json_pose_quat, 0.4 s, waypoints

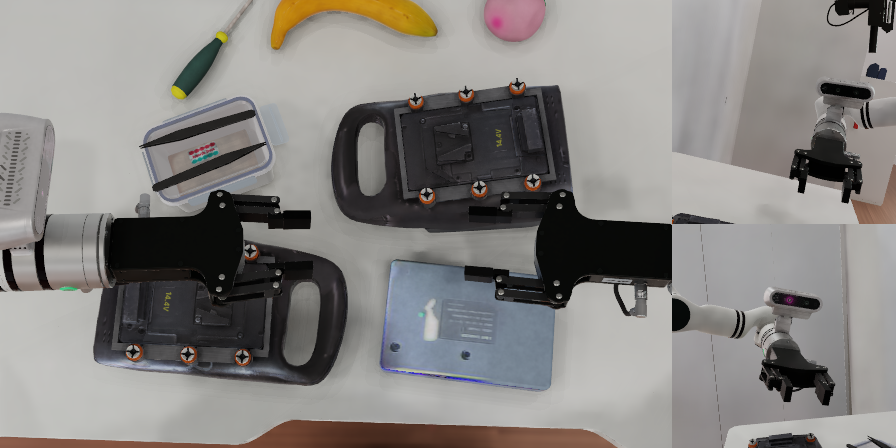R 288 -66 211, 9 99 -11, 99 -10 -4, 43. L 283 85 226, 7 -99 -14, -97 -10 21, 38. Camera 139 9 800, 27 7 -96, 2 -100 -7
{"right": {"position": [0.288, -0.066, 0.211], "rotation": [0.459, -0.561, -0.491, -0.483], "gripper": 0.043}, "left": {"position": [0.283, 0.085, 0.226], "rotation": [0.495, 0.603, -0.454, 0.430], "gripper": 0.038}}

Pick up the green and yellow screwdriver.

{"right": {"position": [0.313, -0.053, 0.231], "rotation": [0.322, -0.510, -0.638, -0.479], "gripper": 0.042}, "left": {"position": [0.397, 0.155, 0.193], "rotation": [0.341, 0.757, -0.385, 0.402], "gripper": 0.037}}
